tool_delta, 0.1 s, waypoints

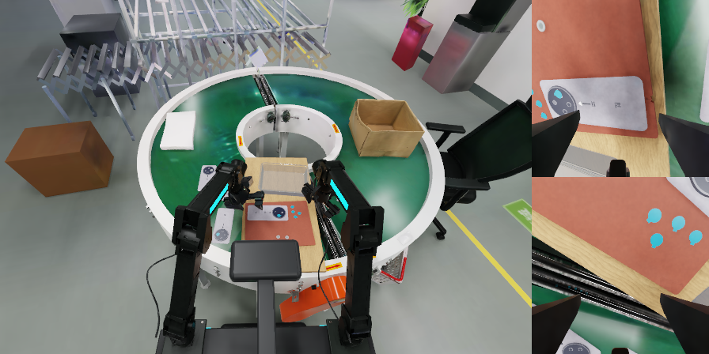R 229 830 533, 0 100 1, -59 -1 81, 83. L -38 825 530, 38 92 2, -91 38 16, 83. Camera 922, 2 76 64, 100 -2 0

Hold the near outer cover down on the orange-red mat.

R571541487500500537501 L499490500503498605501
